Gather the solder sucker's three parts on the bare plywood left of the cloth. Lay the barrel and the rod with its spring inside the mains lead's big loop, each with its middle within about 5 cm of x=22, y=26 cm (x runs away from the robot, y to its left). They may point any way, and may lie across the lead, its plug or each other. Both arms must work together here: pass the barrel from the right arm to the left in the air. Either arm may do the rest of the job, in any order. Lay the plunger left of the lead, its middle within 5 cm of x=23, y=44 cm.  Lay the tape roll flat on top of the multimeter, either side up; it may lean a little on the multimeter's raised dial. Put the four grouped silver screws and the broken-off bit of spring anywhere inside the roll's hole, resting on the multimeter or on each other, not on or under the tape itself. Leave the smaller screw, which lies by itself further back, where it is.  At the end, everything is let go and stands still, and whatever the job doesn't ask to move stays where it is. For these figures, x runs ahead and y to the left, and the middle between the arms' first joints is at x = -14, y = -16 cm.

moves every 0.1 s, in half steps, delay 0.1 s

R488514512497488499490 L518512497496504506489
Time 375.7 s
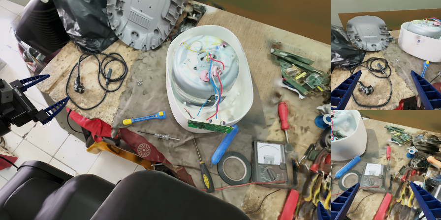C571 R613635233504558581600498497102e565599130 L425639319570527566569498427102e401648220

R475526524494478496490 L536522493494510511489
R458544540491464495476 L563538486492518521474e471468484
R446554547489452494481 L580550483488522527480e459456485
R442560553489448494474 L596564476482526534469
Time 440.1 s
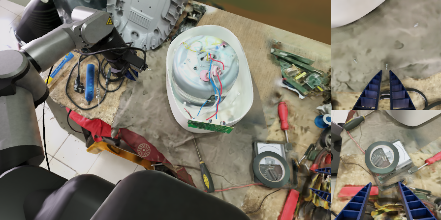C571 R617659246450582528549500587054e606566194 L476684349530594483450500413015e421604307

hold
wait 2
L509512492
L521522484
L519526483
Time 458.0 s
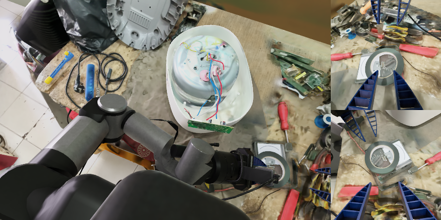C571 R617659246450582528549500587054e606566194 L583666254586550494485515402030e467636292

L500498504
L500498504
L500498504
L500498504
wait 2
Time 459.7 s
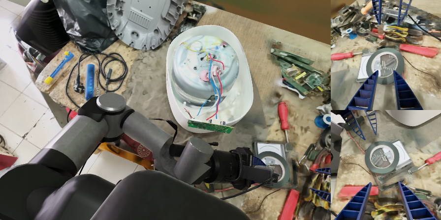C571 R617659246450582528549500587054e606566194 L583666255586550495485515402030e467636292

done
